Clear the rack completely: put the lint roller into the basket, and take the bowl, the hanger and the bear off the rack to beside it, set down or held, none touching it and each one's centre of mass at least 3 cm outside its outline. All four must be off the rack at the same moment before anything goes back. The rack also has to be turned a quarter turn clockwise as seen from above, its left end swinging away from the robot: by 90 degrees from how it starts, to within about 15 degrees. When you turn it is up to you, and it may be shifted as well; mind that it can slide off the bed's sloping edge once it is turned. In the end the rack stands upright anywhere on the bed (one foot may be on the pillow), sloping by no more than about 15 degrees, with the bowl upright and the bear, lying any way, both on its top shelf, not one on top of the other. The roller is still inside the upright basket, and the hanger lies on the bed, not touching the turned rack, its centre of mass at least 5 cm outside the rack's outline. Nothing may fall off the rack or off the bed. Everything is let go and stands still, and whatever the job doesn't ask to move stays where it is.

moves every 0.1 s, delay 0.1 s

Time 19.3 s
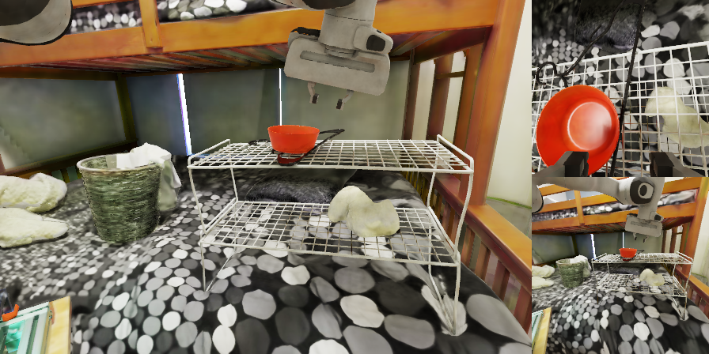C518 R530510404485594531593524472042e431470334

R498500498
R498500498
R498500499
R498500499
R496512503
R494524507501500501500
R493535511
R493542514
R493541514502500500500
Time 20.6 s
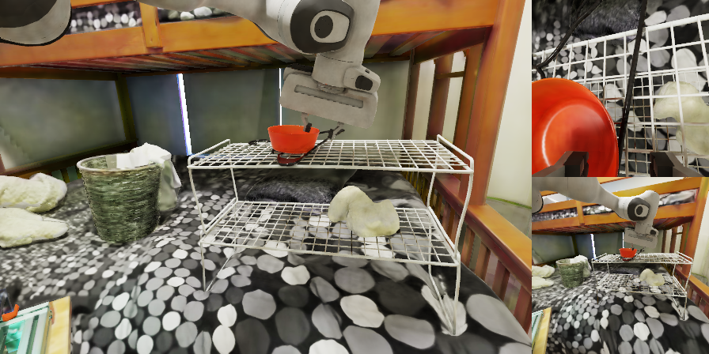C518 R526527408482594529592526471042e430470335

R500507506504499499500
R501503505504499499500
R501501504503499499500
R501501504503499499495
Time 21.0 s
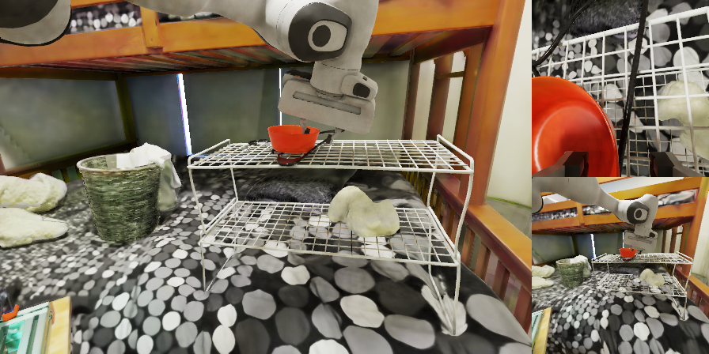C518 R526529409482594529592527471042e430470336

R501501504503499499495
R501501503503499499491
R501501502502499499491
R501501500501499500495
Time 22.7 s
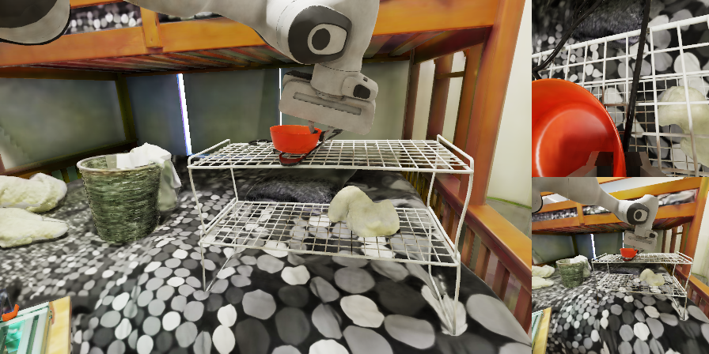C518 R526529410482593532592527473007e430470335

R499466500
R483457502
R468453505
R445465508499501500506
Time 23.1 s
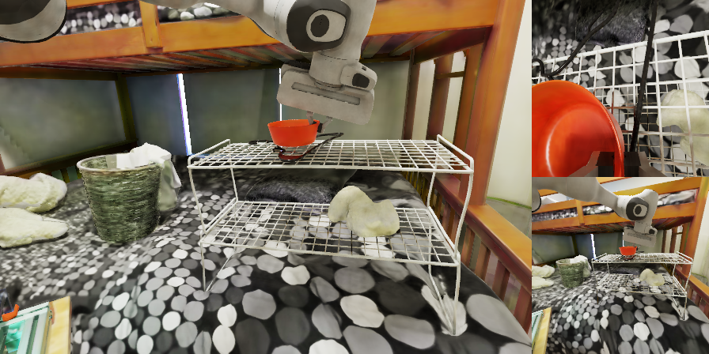C518 R525522410483593533593527474006e428469334

R426479511
R412492510498501499500
R407499509498502498500
R406502507498502498500
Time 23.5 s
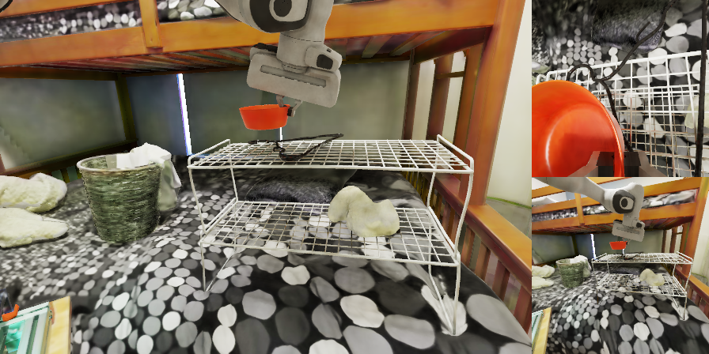C518 R506515416482593532593527475006e416461331

R408501505499503498500
R411500504499503498500
R413499505500503498500
R414498506501503498500
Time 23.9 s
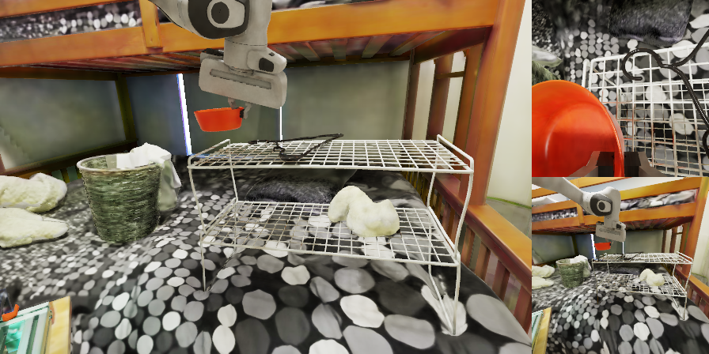C518 R478515421483594530593525475006e399455325

R414498508502503499500
R415502509502503499500
R416507509502503499500
R420519509502504499500
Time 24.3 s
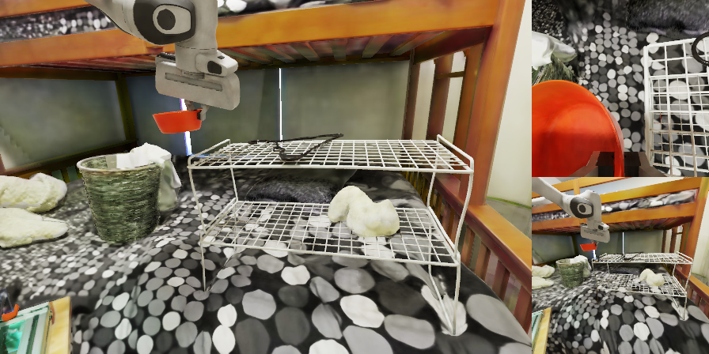C518 R452516425484594529594523475006e385453318

R423529509502504500500
R433544507502503500500
R442555506502503500500
R455565504502503501500
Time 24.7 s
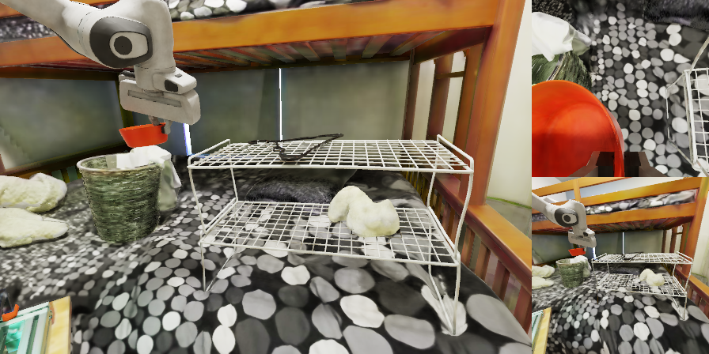C518 R429526429486595529594522474006e377453314

R465572503502503501500
R474576504502503501500
R479580508501502502500
R481584511501502503500
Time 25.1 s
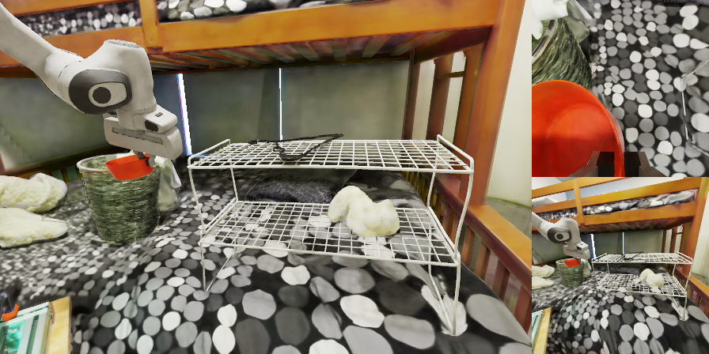C518 R417547428488595530594520473006e377453316

R482586514501501503500
R482588515501500503500
R481589516501500503500
R481589516501500504500
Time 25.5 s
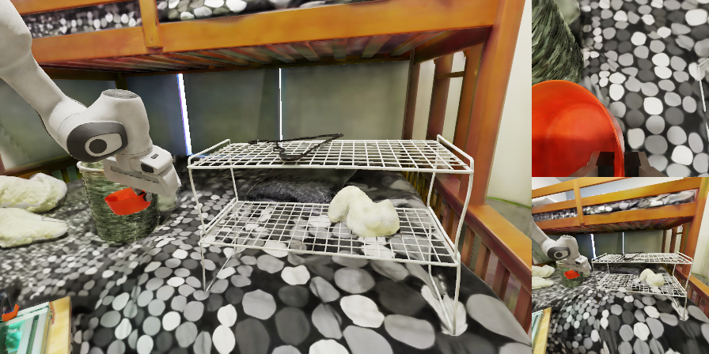C518 R412572428489595530594520472006e387455328

R481590516501500504500
R487565515501501503500
R493540516501501503500
R498517518501501503500
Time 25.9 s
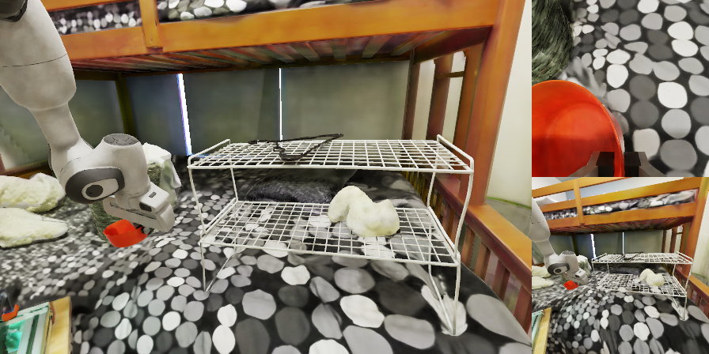C518 R406595428488595529594521473006e399461345

R500502517502501502500
R502497515
R501498512
R500500509
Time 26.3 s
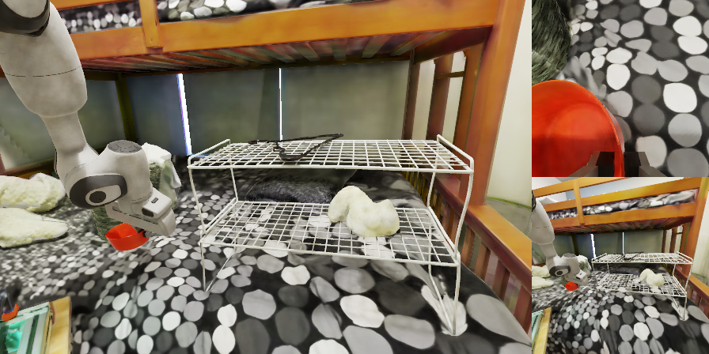C518 R406597431487594530594522473006e402464349

R500502505
R500504502
R500505501
R500504500
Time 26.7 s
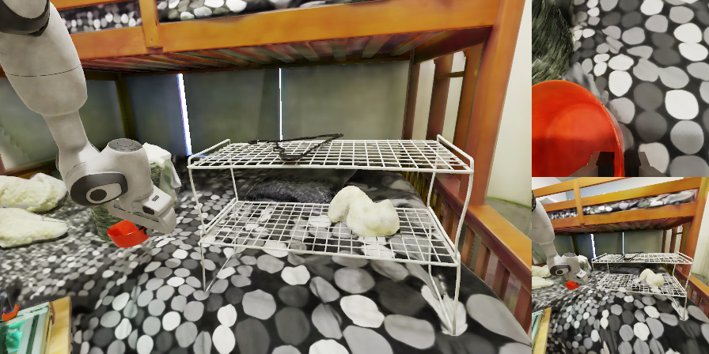C518 R406597433487594531594522473006e402464350

R500503500
hold
hold
hold
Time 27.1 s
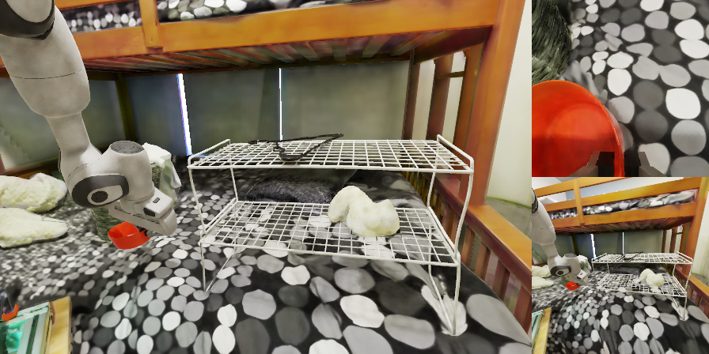C518 R406598433486594531593523472006e403465351

hold
R500514500
R500529500
R501541500
R501549502
R501543503
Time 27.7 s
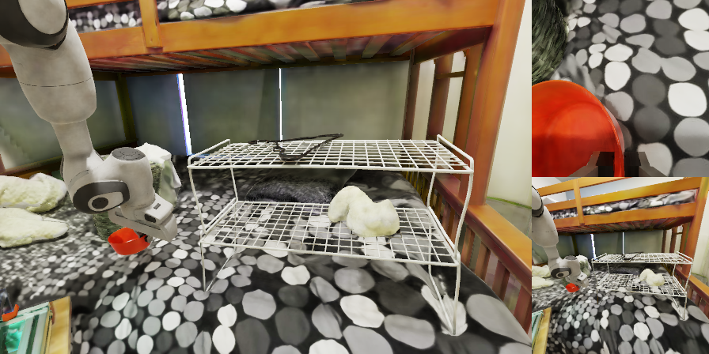C518 R406604432486594530594522473006e406468354

R501534505
R501519506
R501507507
R501504505
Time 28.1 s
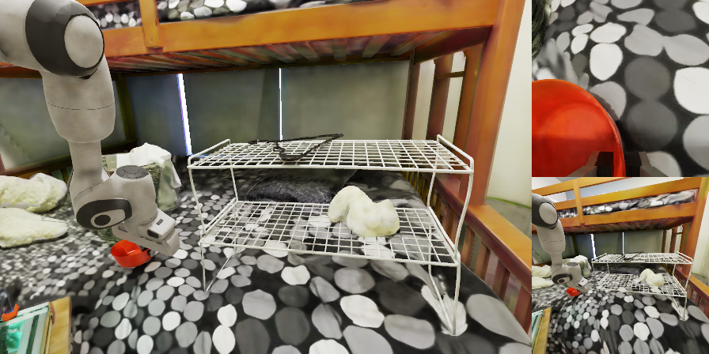C518 R406613432486595529593522472007e412475361

R501504504
R501504503502501500525
R501504503502501500525
R501504503502500500517
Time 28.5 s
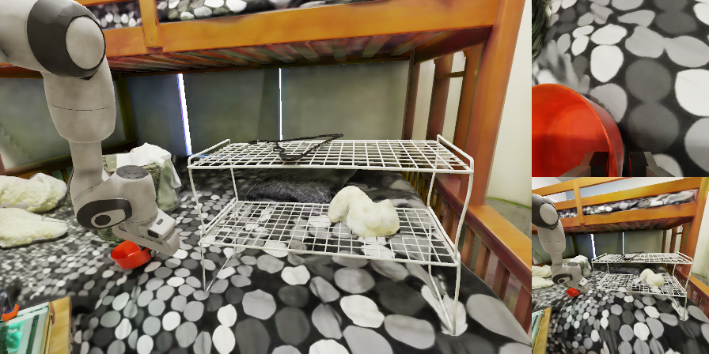C518 R406614432486594530593523472023e413476361

R501502502
hold
R500497500
R499496499
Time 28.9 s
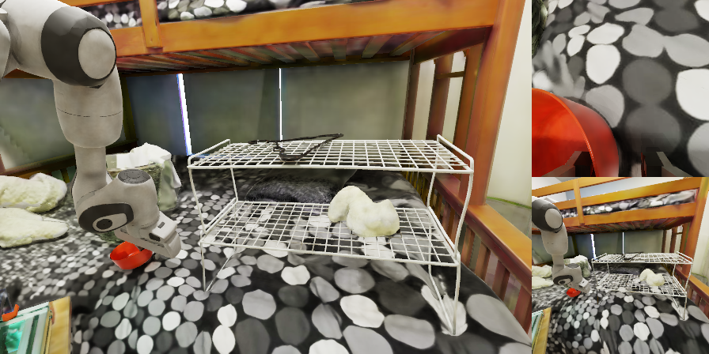C518 R407615433486594531593524472031e416478362

R499496499
R499496498
R500497498
R500497497
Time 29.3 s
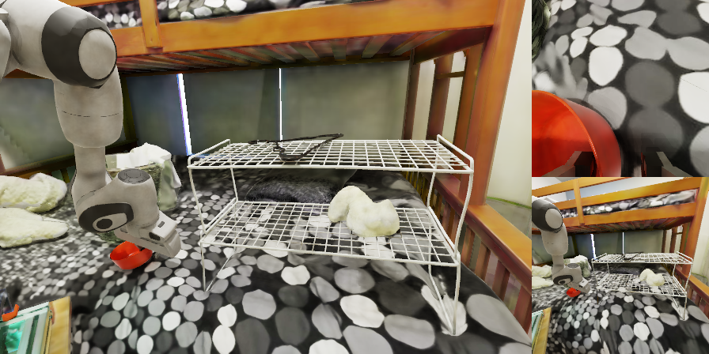C518 R406615433485594532593524473031e416478362

R500497497
R500497497
R500497497
R500497497
R500497497
R500498498
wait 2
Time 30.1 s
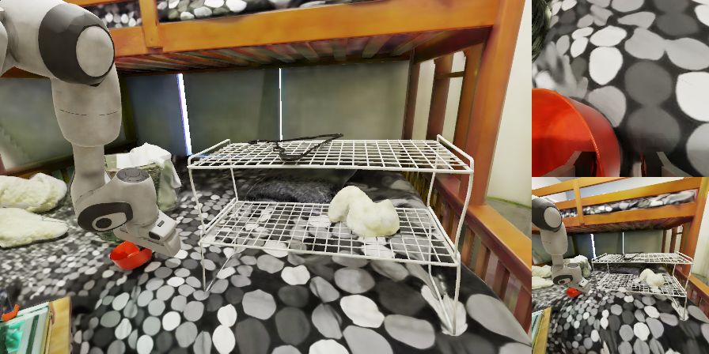C518 R406614433486594532594523473031e416477362

hold
hold
hold
R502482496
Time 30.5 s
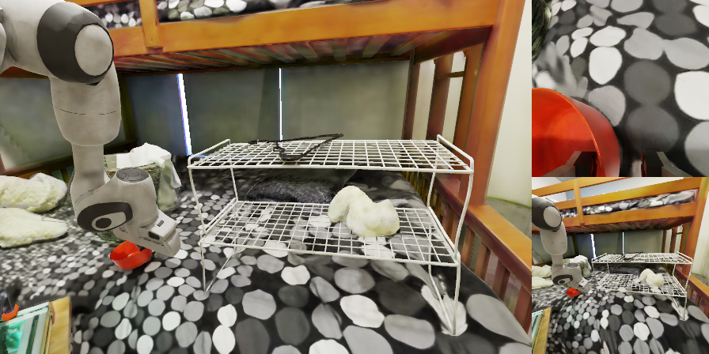C518 R406614433486594531593523473031e415476361

R504463491
R508439491499502498500
R512421490499503497500
R515407494499505494521
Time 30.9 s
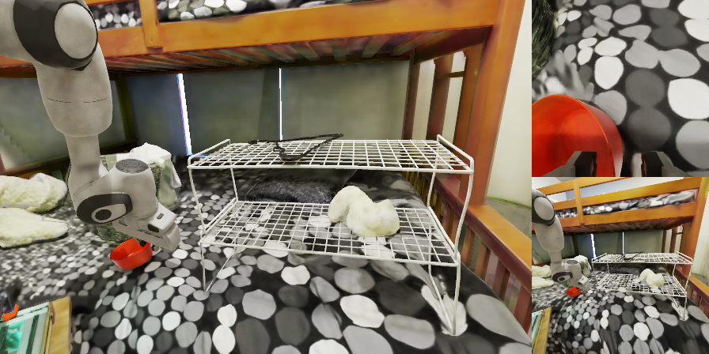C518 R408606432486594531593523472031e410470355

R515401497500506493521
R514400500500507492512
R514404500500508492500
R516408501500508492500
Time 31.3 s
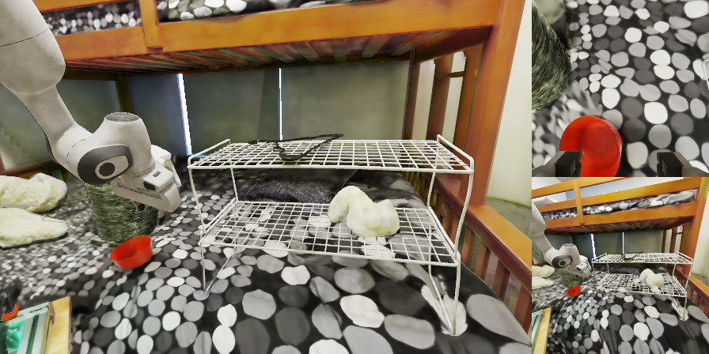C518 R413577433495595532592516466052e392457336

R517412503499508493500
R519412507499507493500
R522411511499507493500
R533415514500508493500
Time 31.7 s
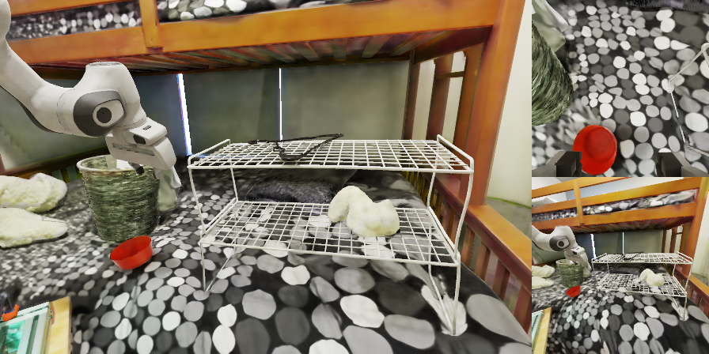C518 R417550434506595531590508457052e381453318

R542419517500509494500
R557432519499511495500
R569444522499511497500
R581463525499512499500
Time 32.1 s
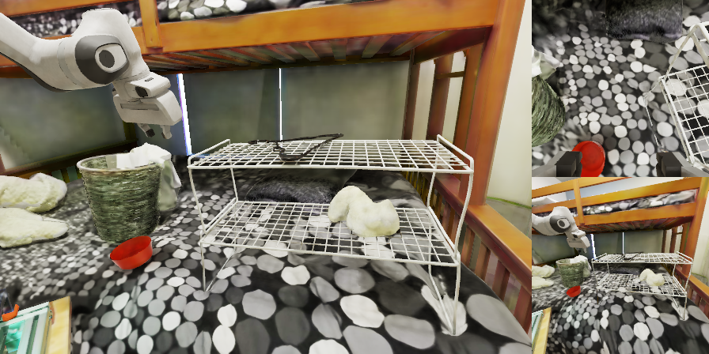C518 R429525436517594530585502448052e377453313

R589480529498511500500
R594497533498511502500
R596508537498510503500
R597512538499510504500
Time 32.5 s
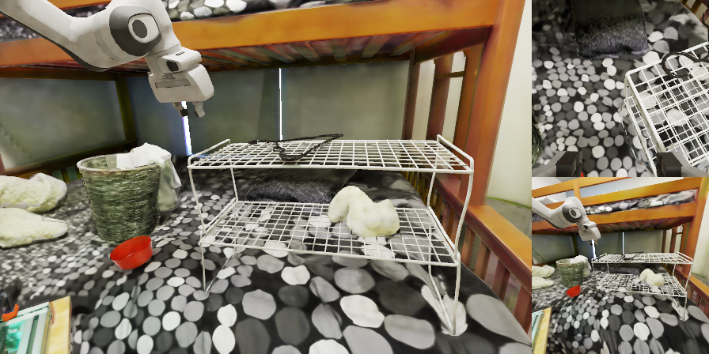C518 R453515438525593527577498436052e385453319

R597512537499510504500
R597510536499510504500
R598508535500510503500
R598508535500510503500
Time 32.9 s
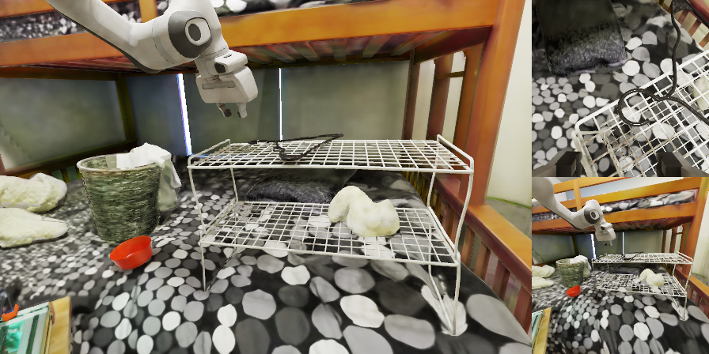C518 R480517443527593523568499427052e401457332

R599508535500510502500
R599509535500511502500
R600510535500511502500
R574511530501507502500
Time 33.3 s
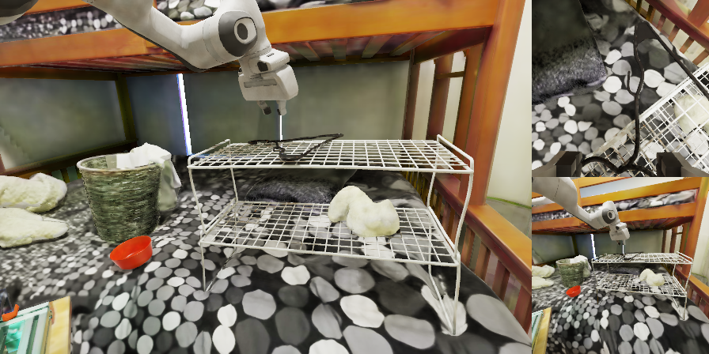C518 R507517447529594519559499419052e417466343

R547511525501503502500
R524510520
R510507514
R504504511
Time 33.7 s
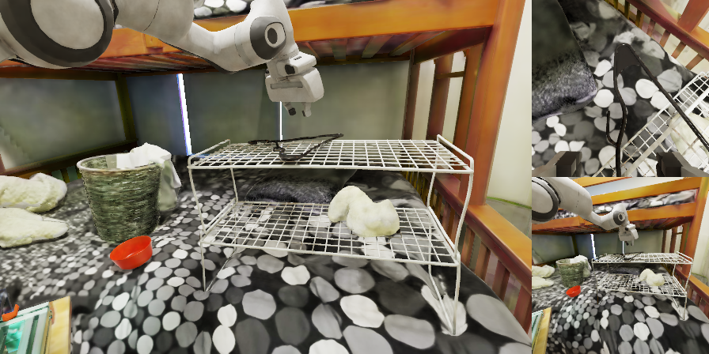C518 R522519451529594518554500416052e427477352

R502504510
R503505509
R504505507
R505504504
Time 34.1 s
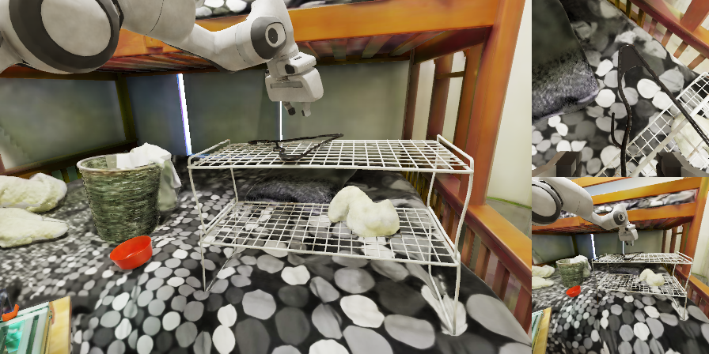C518 R521519453529594518554500416052e428478353

R504502501
R502499500
R500497498
R499497498
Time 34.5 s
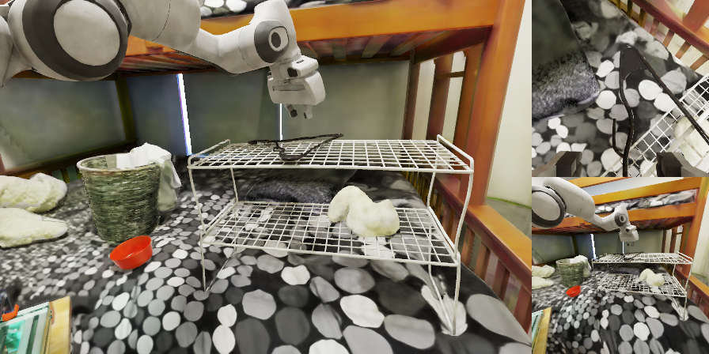C518 R523520454528594519555500416052e430480354

R498498498
R498499498
R498500497
R499500497
R499500497
R499500497
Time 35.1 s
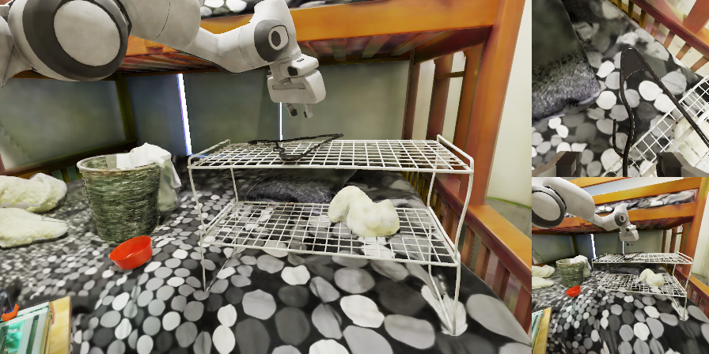C518 R523520454528594519555500417052e430480354

R498500498
R498500498
R497500498
R501512500
R505524502
R509534505
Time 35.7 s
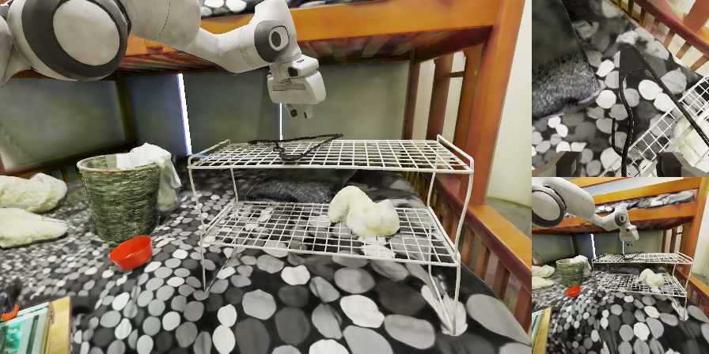C518 R523521454528594518555500417052e430480354

R513540508
R516541511502499498500
R518540512
R517533511502499498500
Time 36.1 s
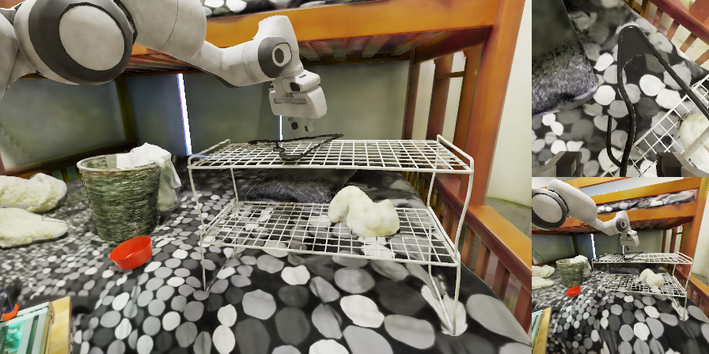C518 R524531454526595518556500417052e431482355

R516526510
R513515509502500497500
R511507508502500497500
R510503508502500497500
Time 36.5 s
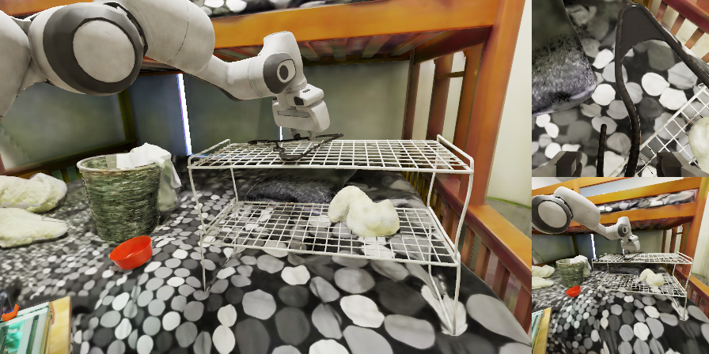C518 R525538455526595518556501417052e433485356

R510502507502500497500
R510502507502500497492
R509502507502500497492
R509502507501500498484
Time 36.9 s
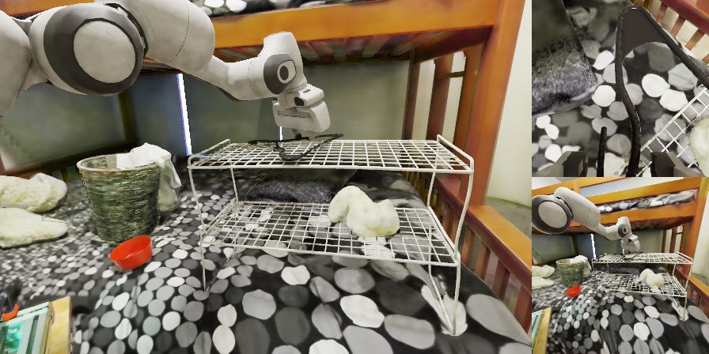C518 R526538455526595519556501417041e433485356

R507503506500500498484
R505502505500500499484
R502501504500500499489
R499500503500500500488
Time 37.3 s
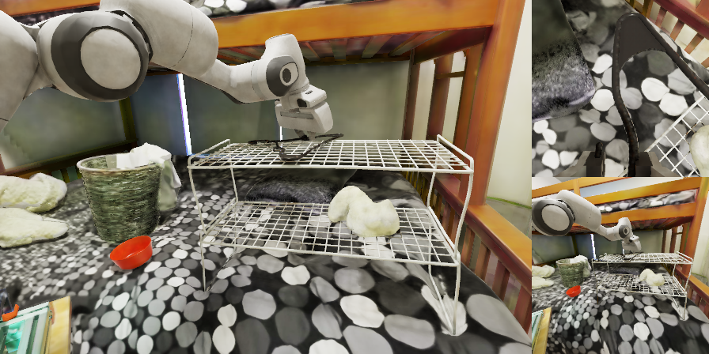C518 R528539456528594519556501417013e434487357

R498498501500500500494
R499498498500501500494
R499499498500501500495
R499499498
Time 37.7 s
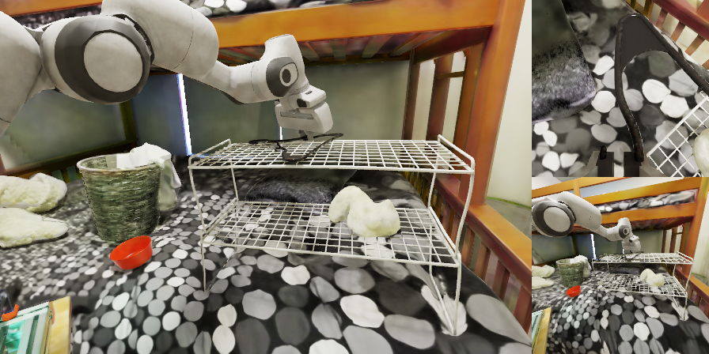C518 R528539457528594520556500417007e434488358

R498499498
R498499498
R498499498
R498499498
R498499498
R498499498
R498500498
R498500498
R498500498
R498500499
hold
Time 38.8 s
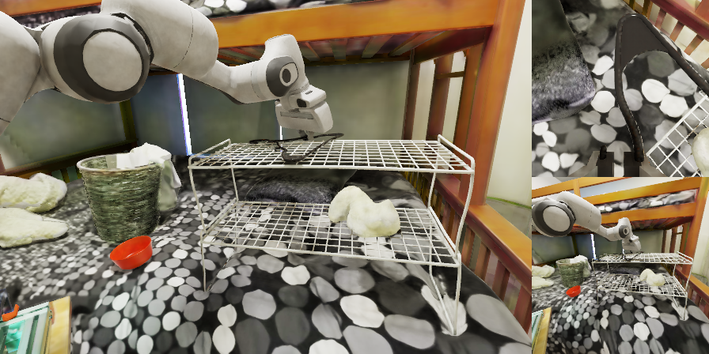C518 R528539457528594519556500417007e434487357

hold
R499483500
R500466500
R489454502
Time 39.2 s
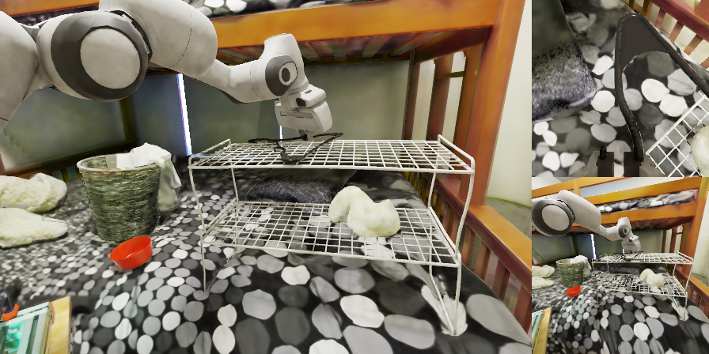C518 R528537457529594520556500417006e433486357

R477447504499498501494
R454460508499497502494
R435475511499496503494
R421490511499495504494
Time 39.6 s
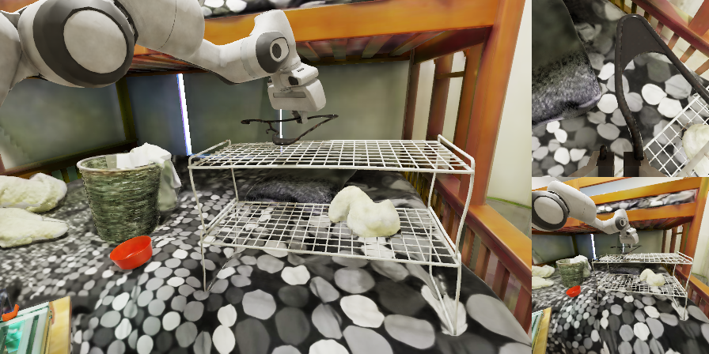C518 R521524459530593521557500418006e429481356

R414499509498495504494
R414500507499495503494
R416499505499495502494
R418498505500494501494
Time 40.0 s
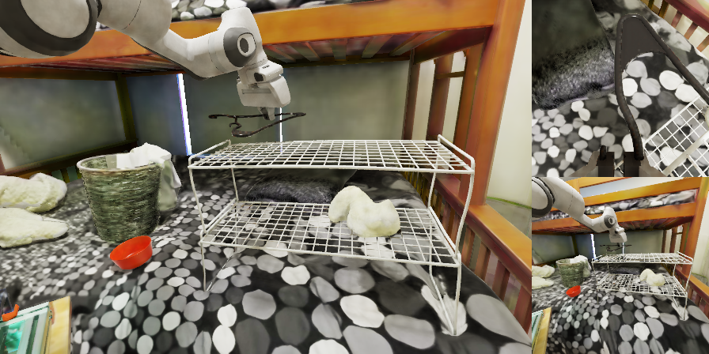C518 R497522464526594521560501420006e419472352

R419497505500494500494
R420496506500494500494
R420496507500495500494
R421498509500495500494
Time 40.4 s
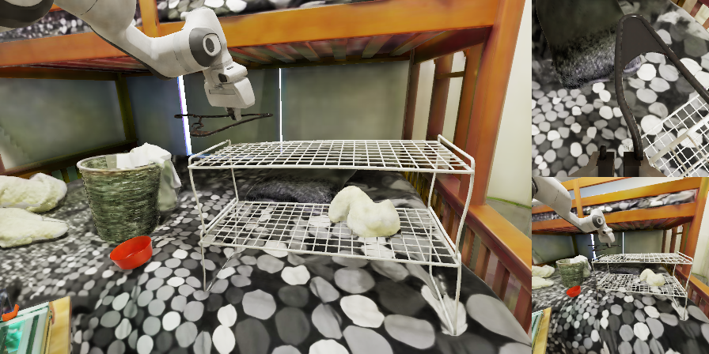C518 R472521467523595522564502423006e409465347

R422501510500495499494
R429516511500495499494
R436531511500495499494
R456552510500496500494
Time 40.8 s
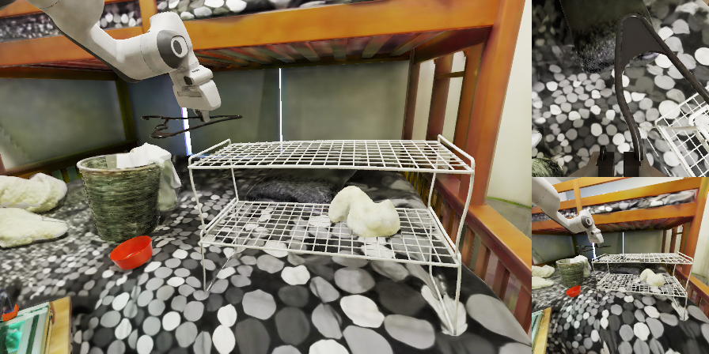C518 R448523470522595523567502426006e402461345

R473566509500496500494
R491576509
R502581511
R507583514
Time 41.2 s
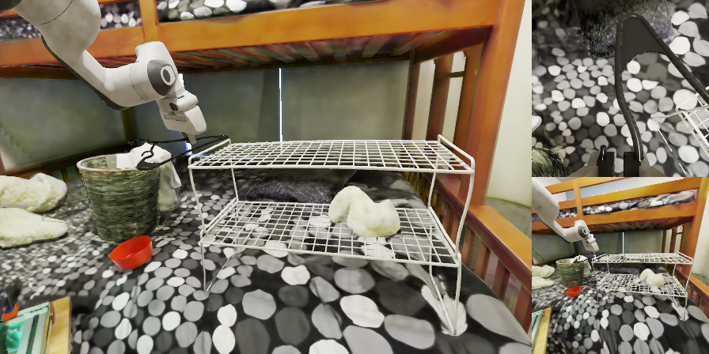C518 R438545470522595523570502428006e401463348

R509584516
R509583517
R508583518
R507582518
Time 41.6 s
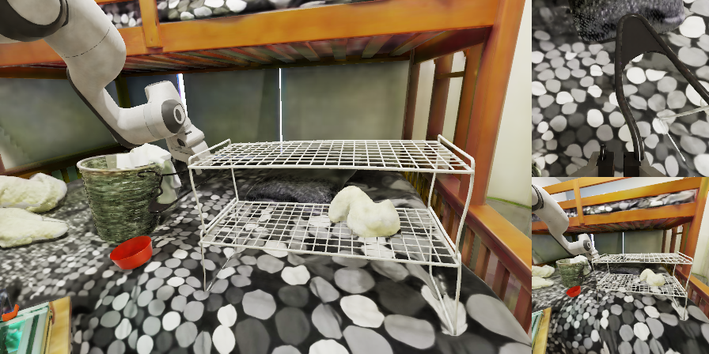C518 R440570470521595523570502428006e406470356

R507583519
R508583519
R509583521
R508559522
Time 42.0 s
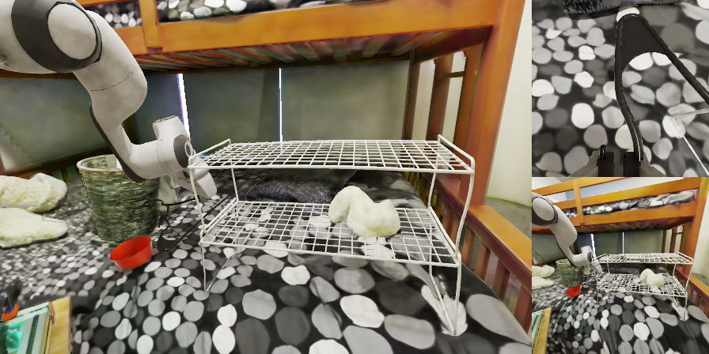C518 R440591470520595523570502428006e410478365

R507536523
R506515522
R506502520
R506498518
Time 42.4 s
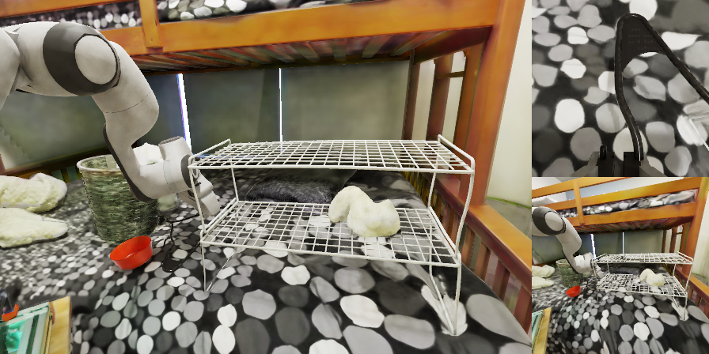C518 R441603471520595523570503429006e412485371

R505500515
R504502512
R503505509
R503505506
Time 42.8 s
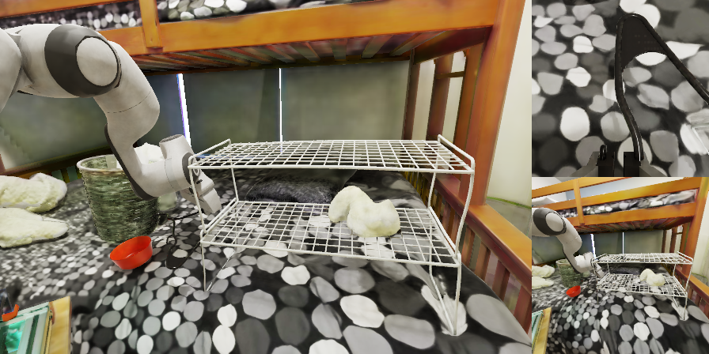C518 R442602474521595525570503429006e412486372

R502503503
hold
hold
R500497499
